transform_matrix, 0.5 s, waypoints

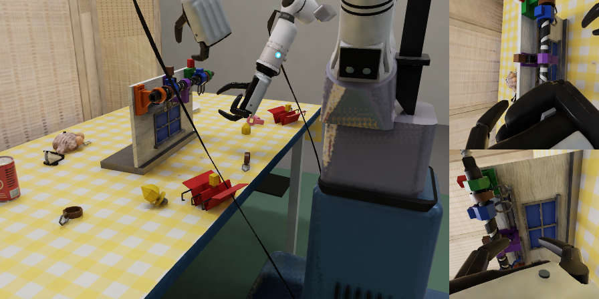R 355 -51 141, 99 12 -12, -14 14 -98, 38, tips -7 70 134, -6 129 141, -14 89 85, -32 88 81, -51 93 79. L 379 80 293, 71 -25 -66, -69 -5 -72, 38, tips 13 66 135, 15 126 141, 20 86 84, 37 87 77, 55 94 72. Camera -49 878 391, 36 -86 -35, -92 -39 0
right matrix: 0.106 -0.136 0.985 0.355 -0.982 0.143 0.125 -0.051 -0.158 -0.980 -0.118 0.141; gripper: 0.038; thumb: -0.007 0.070 0.134; index: -0.006 0.129 0.141; middle: -0.014 0.089 0.085; ring: -0.032 0.088 0.081; little: -0.051 0.093 0.079
left matrix: -0.143 -0.694 0.705 0.379 -0.968 -0.050 -0.246 0.080 0.206 -0.718 -0.665 0.293; gripper: 0.038; thumb: 0.013 0.066 0.135; index: 0.015 0.126 0.141; middle: 0.020 0.086 0.084; ring: 0.037 0.087 0.077; little: 0.055 0.094 0.072

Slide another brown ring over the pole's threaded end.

right matrix: -0.333 -0.428 0.840 0.282 -0.887 0.443 -0.126 -0.040 -0.319 -0.788 -0.527 0.076; gripper: 0.047; thumb: -0.007 0.069 0.134; index: -0.006 0.130 0.141
left matrix: -0.149 -0.696 0.702 0.378 -0.968 -0.044 -0.248 0.080 0.204 -0.717 -0.667 0.293; gripper: 0.044; thumb: 0.013 0.066 0.134; index: 0.015 0.125 0.141; little: 0.056 0.094 0.073
